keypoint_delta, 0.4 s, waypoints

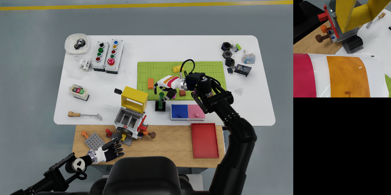R 43 1014 459, -59 64 -49, -65 -1 76, 38, tips -71 108 181, -80 174 201, -69 120 145, -87 120 134, -108 124 127. L -128 1082 277, 69 -36 63, 34 93 17, 35, tips -1 138 171, 4 197 183, 17 144 132, 32 153 122, 53 161 116. Camera 1207, -1 91 41, 100 2 0

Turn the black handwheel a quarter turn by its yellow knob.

R500500500504500496496500504t500500500i500500500 L500500500489471496511529507t500505498i501490499r500500500
